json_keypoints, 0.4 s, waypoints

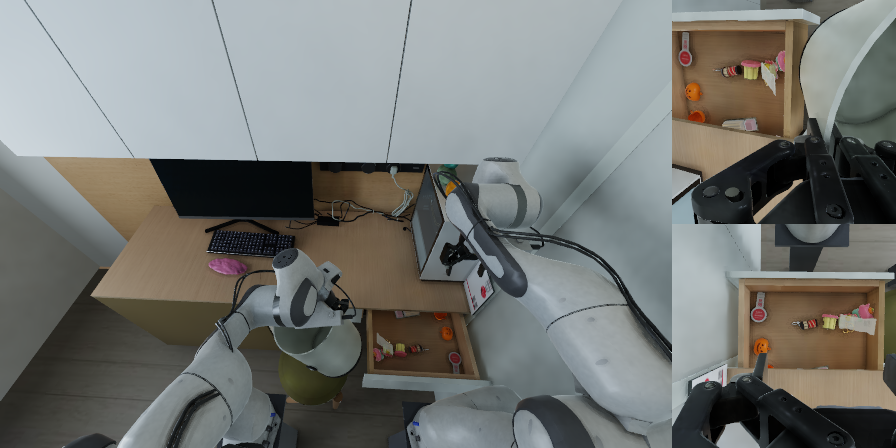R 338 -339 421, -32 0 -95, 0 100 0, 87. L 265 26 259, -3 -36 -93, 2 93 -36, 8. Camera -79 2 1111, 66 5 -75, 5 -100 -2
{"right": {"points": [375.5, -339.2, 534.5, 337.5, -393.1, 420.7, 337.5, -285.7, 420.6]}, "left": {"points": [268.3, 69.4, 371.2, 265.4, 39.4, 254.2, 265.0, 12.8, 264.5]}}

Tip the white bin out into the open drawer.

{"right": {"points": [375.7, -339.3, 534.6, 337.6, -393.0, 420.8, 337.7, -285.7, 420.8]}, "left": {"points": [269.8, 64.7, 322.6, 269.5, 52.8, 202.8, 269.4, 33.0, 206.5]}}
